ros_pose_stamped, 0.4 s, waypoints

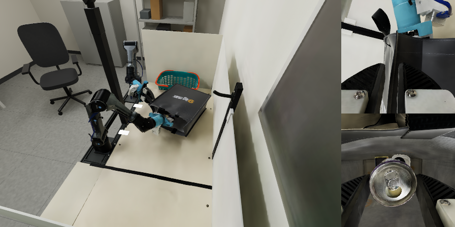R 338 -31 100, 30 83 -47, -93 36 4, 57. L 226 6 192, 80 -58 -17, -30 -14 -94, 15. Camera 500 -743 839, -14 70 -70, 98 20 0
right_pose: {position: {x: 0.3380, y: -0.0306, z: 0.1003}, orientation: {x: -0.477, y: 0.713, z: 0.304, w: 0.414}}
right_gripper: {position: 0.0574}
left_pose: {position: {x: 0.2262, y: 0.0058, z: 0.1923}, orientation: {x: -0.443, y: 0.624, z: -0.611, w: 0.206}}
left_gripper: {position: 0.0151}

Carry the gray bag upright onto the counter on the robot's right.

right_pose: {position: {x: 0.3379, y: -0.0305, z: 0.1000}, orientation: {x: -0.477, y: 0.713, z: 0.304, w: 0.415}}
right_gripper: {position: 0.0500}
left_pose: {position: {x: 0.2298, y: 0.0000, z: 0.1924}, orientation: {x: -0.442, y: 0.624, z: -0.610, w: 0.207}}
left_gripper: {position: 0.0091}
